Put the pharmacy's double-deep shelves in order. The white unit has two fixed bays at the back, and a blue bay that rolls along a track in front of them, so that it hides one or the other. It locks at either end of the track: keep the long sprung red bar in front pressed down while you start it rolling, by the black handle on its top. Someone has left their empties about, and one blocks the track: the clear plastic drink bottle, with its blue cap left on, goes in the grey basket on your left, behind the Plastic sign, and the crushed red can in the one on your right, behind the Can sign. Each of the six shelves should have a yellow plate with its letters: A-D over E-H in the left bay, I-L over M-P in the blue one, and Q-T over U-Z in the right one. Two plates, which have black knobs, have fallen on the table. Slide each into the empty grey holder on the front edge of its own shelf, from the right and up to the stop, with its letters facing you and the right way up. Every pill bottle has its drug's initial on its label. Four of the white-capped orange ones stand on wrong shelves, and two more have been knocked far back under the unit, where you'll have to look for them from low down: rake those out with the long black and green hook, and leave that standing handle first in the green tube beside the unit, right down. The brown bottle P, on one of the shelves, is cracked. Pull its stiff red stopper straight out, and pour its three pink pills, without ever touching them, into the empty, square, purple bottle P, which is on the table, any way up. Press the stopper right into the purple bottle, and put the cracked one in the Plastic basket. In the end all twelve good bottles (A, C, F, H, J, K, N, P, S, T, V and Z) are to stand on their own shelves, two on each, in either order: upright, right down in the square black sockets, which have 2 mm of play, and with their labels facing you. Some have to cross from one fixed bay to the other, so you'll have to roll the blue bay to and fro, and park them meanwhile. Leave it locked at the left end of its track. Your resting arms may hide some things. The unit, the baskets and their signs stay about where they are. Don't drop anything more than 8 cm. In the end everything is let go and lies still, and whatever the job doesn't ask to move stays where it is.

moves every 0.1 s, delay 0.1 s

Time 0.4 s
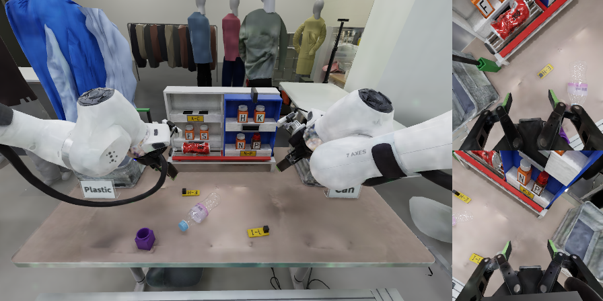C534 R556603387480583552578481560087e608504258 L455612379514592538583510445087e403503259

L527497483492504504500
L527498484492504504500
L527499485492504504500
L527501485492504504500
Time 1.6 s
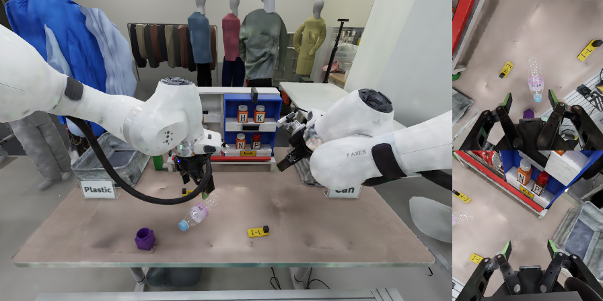C534 R556603387480583552578481560087e608504258 L483617362503600507573502432087e411504271

L505503497497501501500
L505504496498501501500
L507507496498502501500
L507506497498501501500
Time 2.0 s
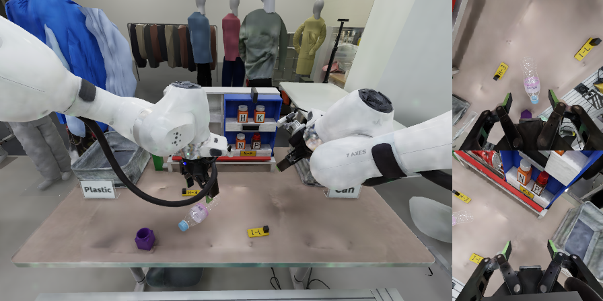C534 R556603387480583552578481560087e608504258 L484618360502600504572501430087e413505274

L505504498498501501500
L505504498
L506504498498501501500
L504503498
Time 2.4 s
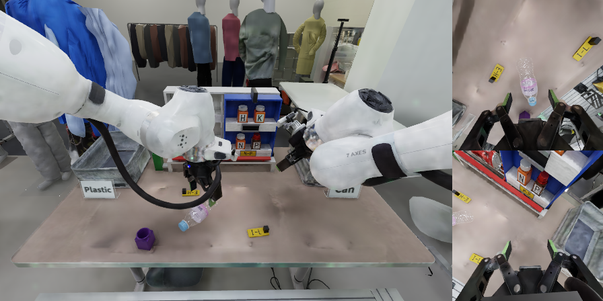C534 R556603387480583552578481560087e608504258 L486621359501600501571500429087e415505276

L503501500
hold
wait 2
L491507495500495500500
L481515491500490500500
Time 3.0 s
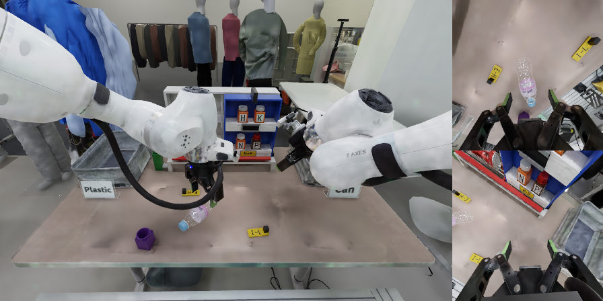C534 R556603387480583552578481560087e608504258 L487622359500600500572500430087e415506277

L484525493501494500500
L495528498
L503528501
L501526501
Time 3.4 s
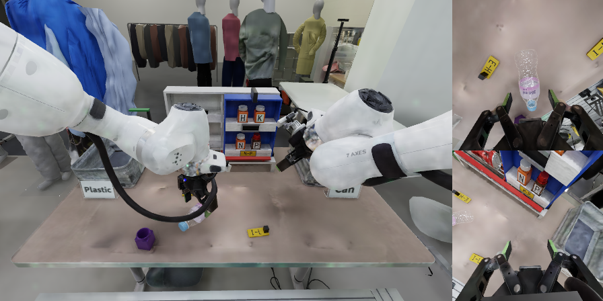C534 R556603387480583552578481560087e608504258 L483633356500600500576500435087e416506278

L500516501
L499510501
L500505501500500500460
L500503501500500500460
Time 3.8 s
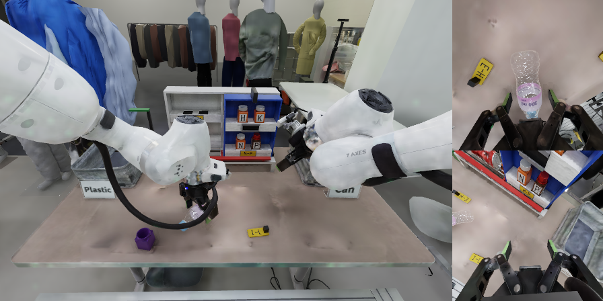C534 R556603387480583552578481560087e608504258 L483638356500600500576500435086e418507282

L500501501500500500460
L500500501500500500460
L499500500500500500460
L500500500500500500460
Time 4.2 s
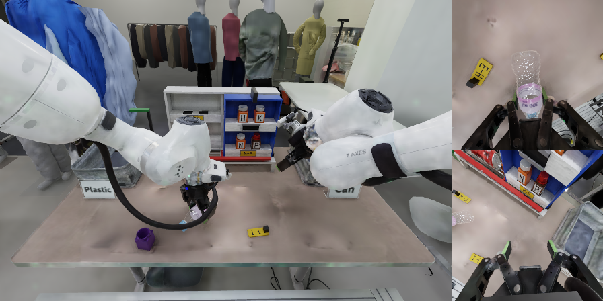C534 R556603387480583552578481560087e608504258 L483638357500600500576500435055e418507282

L499501500500500500460
L499501500500500500460
R487500503499494495485 L500487500
R474500507499489491485 L500473500
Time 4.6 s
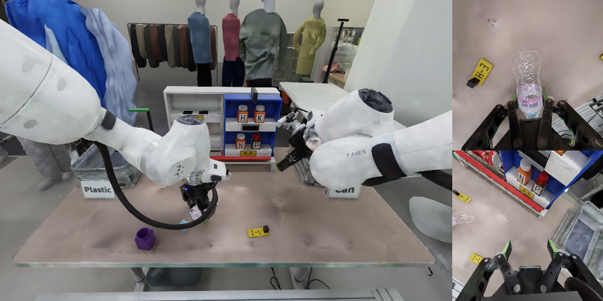C534 R555604387480583552576480562086e608504259 L483638357500600500576500435054e417507281

R466500511498488490487 L500462499
R470501512499488490500 L500464498
R471500511499487491500 L496470498499499500490
R469499510499487491500 L492470498
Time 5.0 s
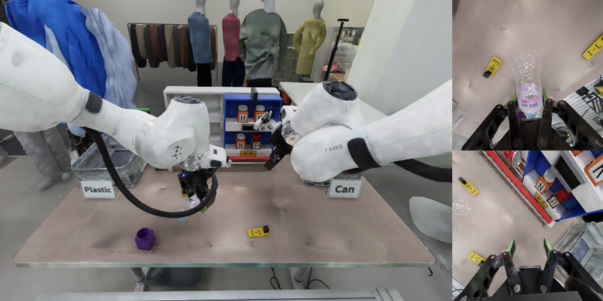C534 R542604391483587547559471575072e603503267 L482624357500600500577501436054e414505274

R468500510498487492500 L481474495500497500490
R468500510499488492500 L475480493500496499490
R469499510499488493500 L471486492500495499490
R469499510499489493500 L471486492500496499490
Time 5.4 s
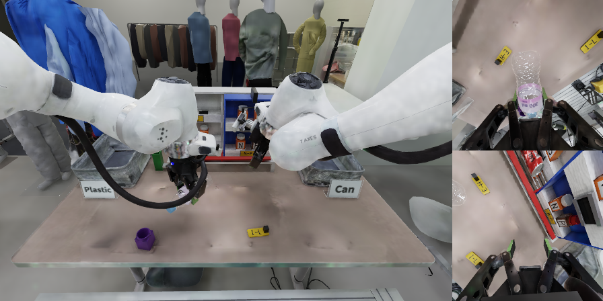C534 R529604394485589542540466585072e599505277 L474615355499600500580501440054e408504265

R467500510499489495500 L471485492500496500490
R466500511500488495500 L469485492499495500490
R469500511500489496500 L471486494499496500490
R469499510500491496500 L471486496500496499490
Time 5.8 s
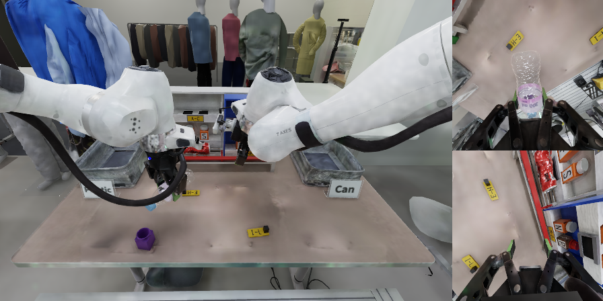C534 R515604398485591539521464591072e594507286 L461609353499600500584501446054e403504255

R468499510500490497500 L470487496500495499490
R468500510501491497500 L470488496500496500490
R469500512501492498500 L470489501500496500490
R468500512501492499500 L470489505500496500490
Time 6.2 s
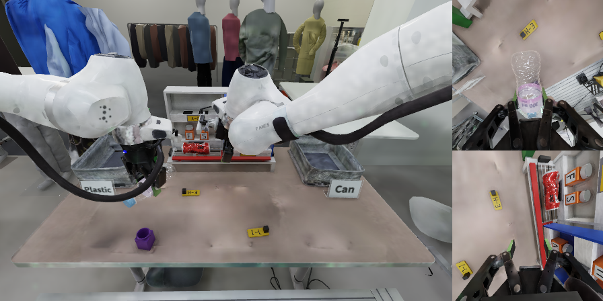C534 R502604401484591538507463593072e588511294 L448603352500600500588500452054e399505247

R468500511501493500500 L469490507500496500490
R470500513502495500500 L470490508500496500490
R469500514502495500500 L471491510500496500490
R470501515502495501500 L471492510500496500490
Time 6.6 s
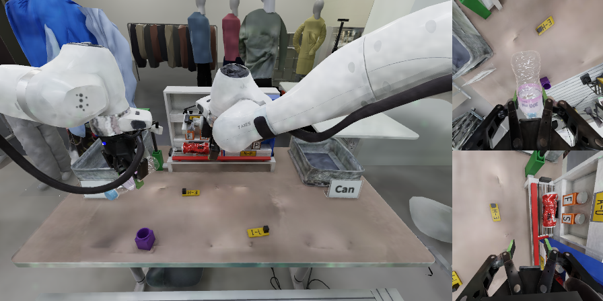C534 R488605406480590538498461592072e583516302 L435600355500600500591501458054e397506244

R476502522502497502500 L472492512500496500490
R480503527503498502500 L471492513500495500490
R482503528503498502500 L471493514500496500490
R487505530503500503500 L473494516499496500490
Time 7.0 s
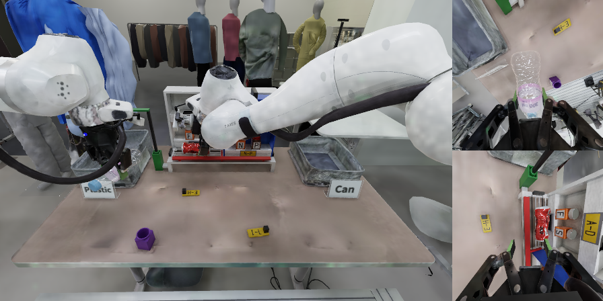C534 R479606415476588540495458590072e578523310 L422597360500600501594501465054e397506246

R494505533503501503500 L475494519499496500490
R497505533502501502500 L474494520500496500490
R496503518 L477496521500496500490
R498499504 L478497524500496500490
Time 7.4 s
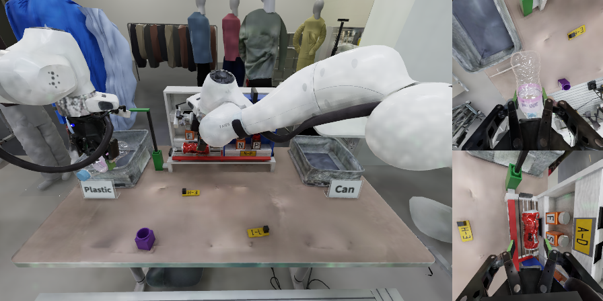C534 R476609427473586543497455589072e575530317 L411595368499600500596501471054e398504251

R500497497 L480498526500496500490
R501498498 L482499528500496500490
L486499529500495500490
L487499530500495499490
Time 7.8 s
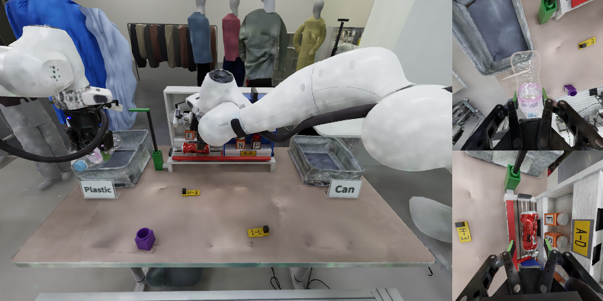C534 R476608427473586543497455589072e574530317 L402594379499600500598501478054e399504261

L489501532500496499490
L490501533500496499490
L492502532500496500490
L493502532499495500490
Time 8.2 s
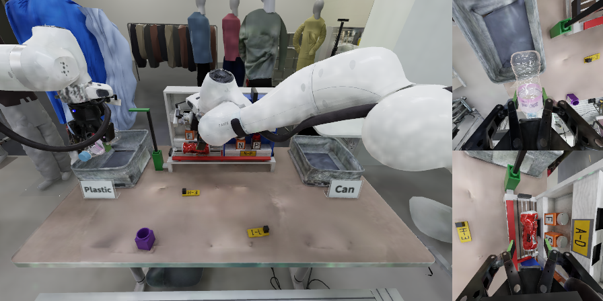C534 R476608427473586543497455589072e574530317 L397595392499600500599501485054e401504274

L493501533500495499490
L493501532500496499490
L494503532500496499490
L496502533499495500490
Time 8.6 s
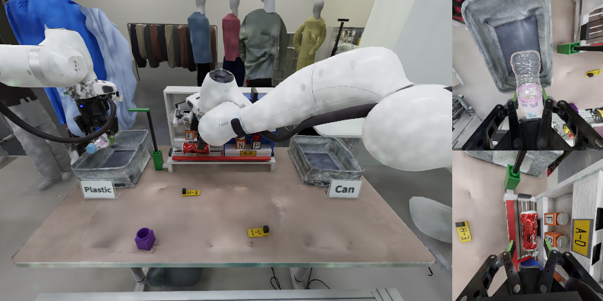C534 R476608427473586543497455589072e574530317 L393597405499600500600501492054e402507287

L495502533499495500490
L495506532500496499490
L495510532500496499490
L495511529500496499490
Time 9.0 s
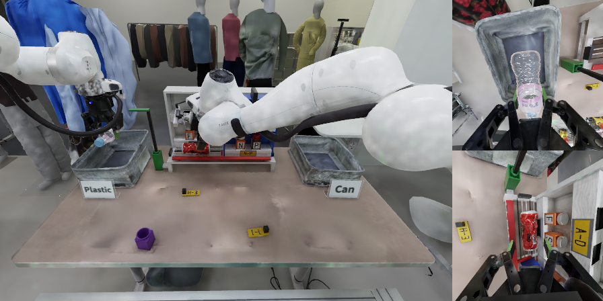C534 R476608427473586543497455589072e574530317 L391599418499600500600501498054e403512300

L499518521
L500525512500498499490
L500531505
L501533503
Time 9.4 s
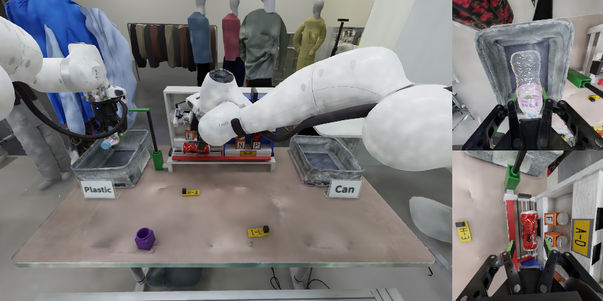C534 R476608427473586543497455589072e574530317 L389609426500600499600500502054e403517309

L503531501
L502531501
L502518501
L502516501
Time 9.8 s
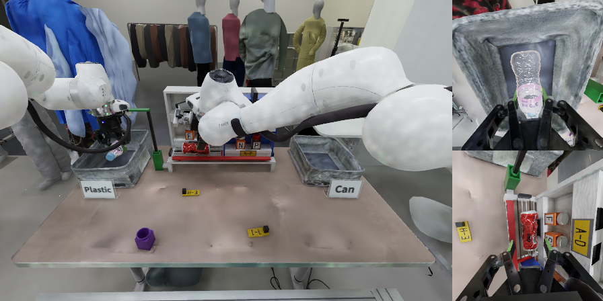C534 R476608427473586543497455589072e574530317 L389622426500600499600500503054e403520313

L502514500
L501520500
L502513502
L502507502
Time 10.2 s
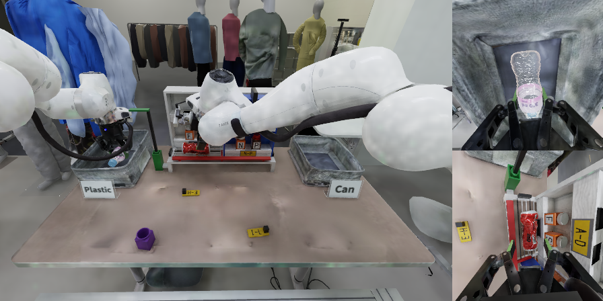C534 R476608427473586543497455589072e574530317 L389629426500600499600500503054e403521315

L502507501
L501510500
L502509501
L502506501
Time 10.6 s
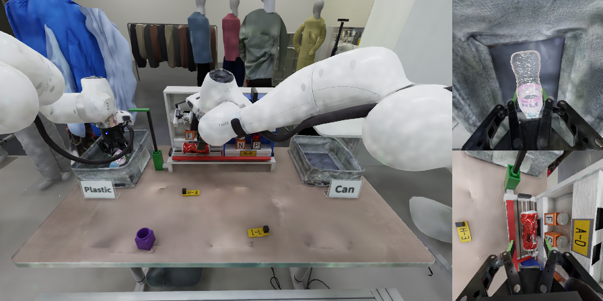C534 R476608427473586543497455589072e574530317 L389633426500600499600500503054e403522316

L502506501
L501507501
L501506501
L502502501
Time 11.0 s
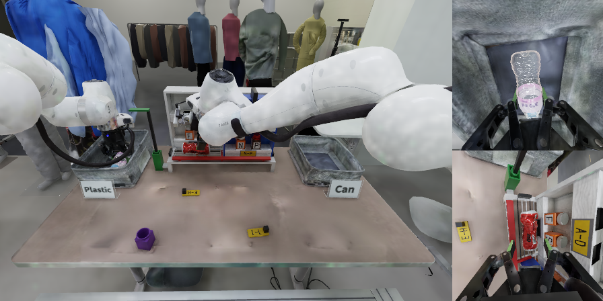C534 R476608427473586543497455589072e574530317 L389635426500600499600500503054e403523317

L502500501
L502499501
hold
hold
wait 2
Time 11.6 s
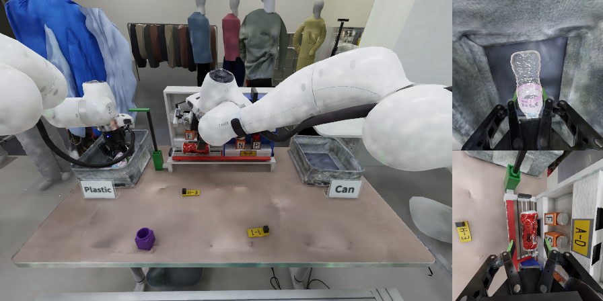C534 R476608427473586543497455589072e574531317 L389636426500600500600500503054e403523317

hold
R497508504 L500500500500500500524
R494513507 L500499500500500500524
R492516510 L500499500500500500524
R494509508 L500499500500500500517
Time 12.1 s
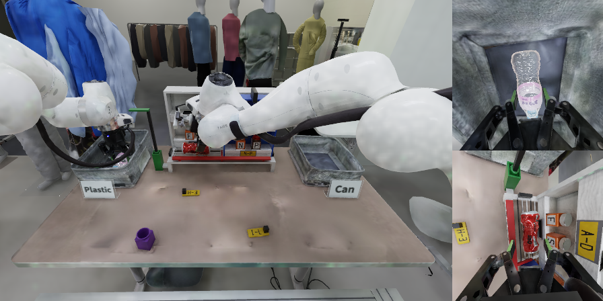C534 R475612428473587542497455589072e573532319 L389636426500600500600500503066e403523317

R497505505 L500500499500500500508
R497505504501500501500
R496508505
R496508505
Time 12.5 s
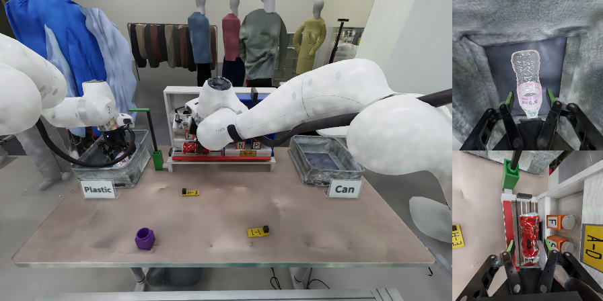C534 R473614430472586542497455589072e572535320 L389635426500600500600500503078e403523317

R497506505
R496505505
R497505504
R498503502
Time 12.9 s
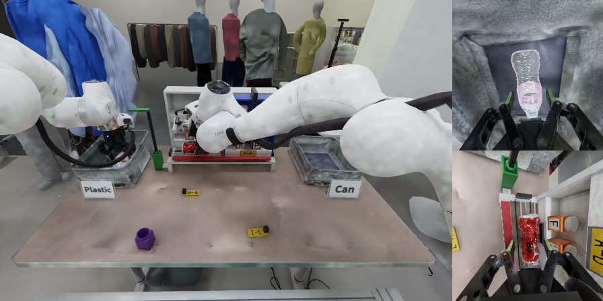C534 R473617431472586543497455589072e571537322 L389635426500600500600500503078e403523317

hold
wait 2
R497506505
R495513508
R495515508 L500486500
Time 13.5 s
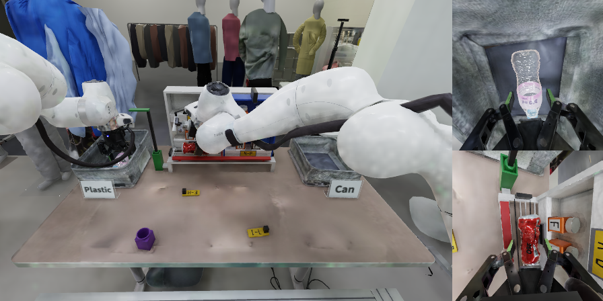C534 R472619432472586543497455589072e570539322 L389635426500600500600500503078e403523316

R496510506 L500472500
R498505501500500499460 L500463499
R498504500500500499460 L499465499
R499504499499500500460 L499469500
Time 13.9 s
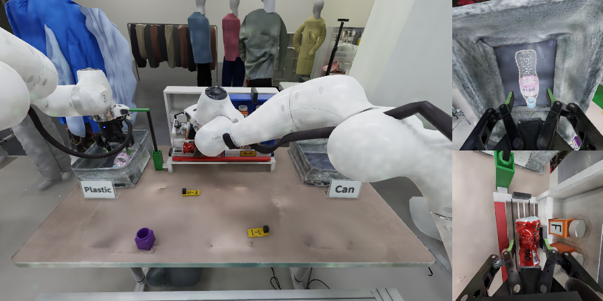C534 R471622434472586543497454589065e569542324 L390624426501600501600499502078e403520313

R500501501500501500460 L499467500
R500500501500500500460 L499466499
R500500501500500500460 L499467499
R502487498500500500460 L500469493499503500485
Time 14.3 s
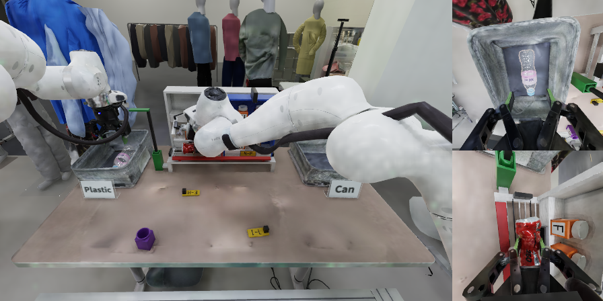C534 R471622434473586543497455589048e569542324 L389610426501600501600499502078e403517309

R503473496500500500460 L502471487499506500485
R504465487 L504480476500509498487
R504471479 L505489470500512497500
R502484471 L505499466501513496500
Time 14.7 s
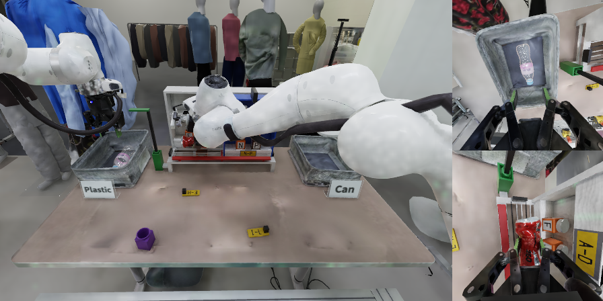C534 R471611432473586544497454589048e571537321 L391599419502600500600498491063e402513302

R501490468 L505501468501513496500
R500491464 L506503467501513497500
R501490465 L507502467501513497500
R508490468 L507502467501513497500
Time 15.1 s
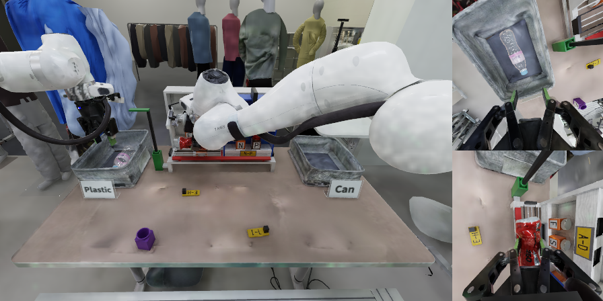C534 R471606419472586543497455589048e574527313 L393599405507600500595493471063e401508289

R512492469499502501490 L506503467501513497500
R523495476498503501490 L507503468501513498500
R529497481497503501490 L508503467501514498500
R534499490497503501490 L510503468501514498500
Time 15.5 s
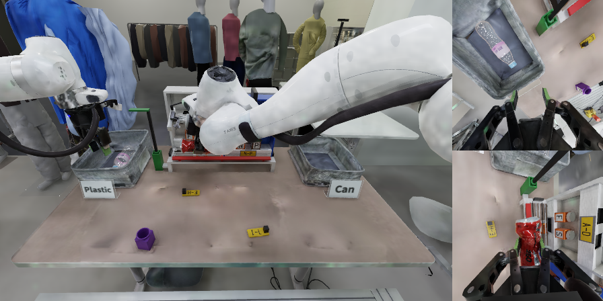C534 R478603408473587542500456590048e579519304 L396600391511599499587490452063e400505276

R534500493497502501490 L510504469501513499500
R534501495497503501490 L512505470502513499500
R534501495497503501490 L514505470502513499500
R533501495497503501490 L515505470502513499500
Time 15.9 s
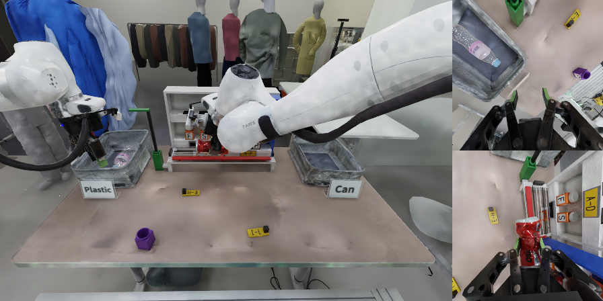C534 R493602407475588540505460591048e586513299 L401602378513599498575489435063e399504264

R533501495496503501490 L516506472501513500500
R534501496496503501490 L517507473501513501500
R534500495497503501490 L517507473501513501500
R534500494497503501490 L518506474502513500500
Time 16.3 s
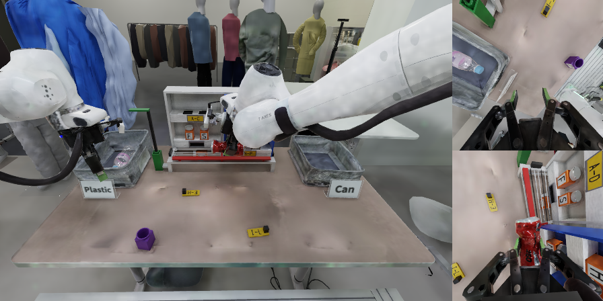C534 R509603406476590537511465593048e591510293 L409605364512599497558491419063e398504252

R534501494497503501490 L518507474502513500500
R534501495497502501490 L519508475502513501500
R534501495497503501490 L520508475502512502500
R534500495496503501490 L522507477502512502500
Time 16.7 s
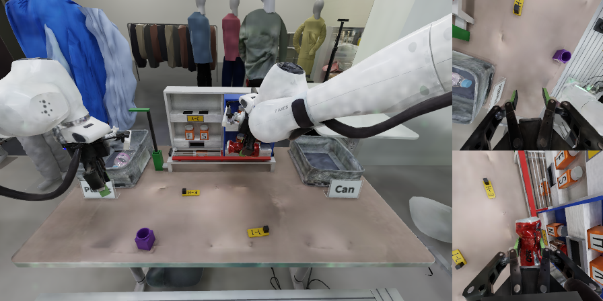C534 R521603405476591535515468594048e595507288 L417607355511599497543493410063e396506243

R534501495496503501490 L523508478501513502500
R533500496497503501490 L523509480501512502500
R534501495497503501490 L525510482502512502500
R534501494497503501490 L526510482502512502500
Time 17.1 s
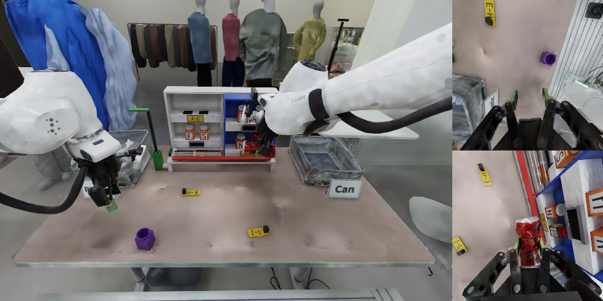C534 R536603404477592531520473594048e598506284 L427611345507600498525496403063e394508237

R534500496497503501490 L527510483502511502500
R533500496497503501490 L527509486501511503500
R533501495496503501490 L528510486501511503500
R533501495496503501490 L528510486501511503500
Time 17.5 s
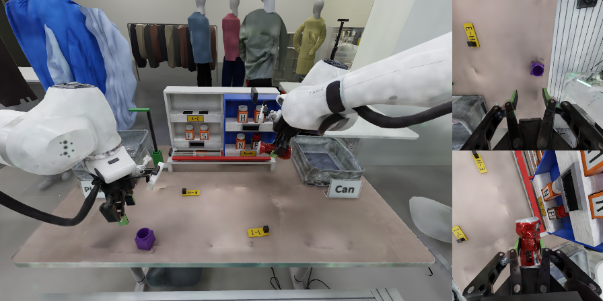C534 R550603403477593528525477594048e601505280 L438615338503600499507499400063e392509235

R533501497497503501490 L520508491501507501500
R533500498497503501490 L512504495501504501500
R533501498497503501490 L508502498500503501500
R532500500497503501490 L506502498
